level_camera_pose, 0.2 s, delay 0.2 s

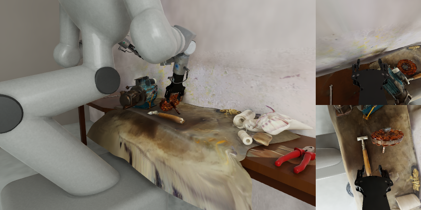R 74 176 951, -13 92 37, 88 -7 48, 53. L -84 -14 1394, 76 56 34, 41 0 -91, 69. Camera 283, 0 21 98, 100 0 0
R518544488487592537588493548053 L479497598576556534541500409069

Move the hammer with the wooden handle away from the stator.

R515547490482593532583497556052
